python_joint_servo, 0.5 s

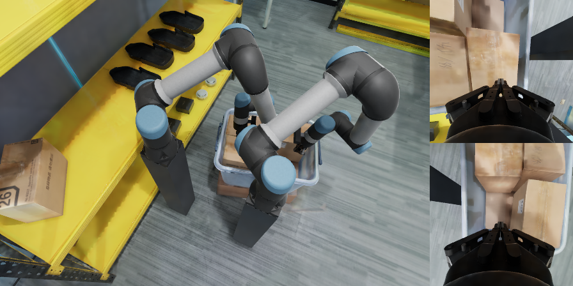R joints -216 -32 103 24 81 38, 392 -317 -137, 0 19 -98, 96 27 5, 1. L joints -230 -28 97 25 105 -156, 310 -16 -151, -24 -12 -96, -93 -26 27, 1. Camera -393 -201 1076, 45 21 -87, 43 -90 0
right.servo_j([-3.762, -0.552, 1.804, 0.426, 1.419, 0.667])
right.gripper.move(0.001)
left.servo_j([-4.017, -0.494, 1.690, 0.434, 1.838, -2.718])
left.gripper.move(0.001)

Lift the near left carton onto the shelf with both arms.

right.servo_j([-3.771, -0.504, 1.788, 0.389, 1.420, 0.652])
right.gripper.move(0.000)
left.servo_j([-4.025, -0.450, 1.664, 0.406, 1.846, -2.731])
left.gripper.move(0.000)
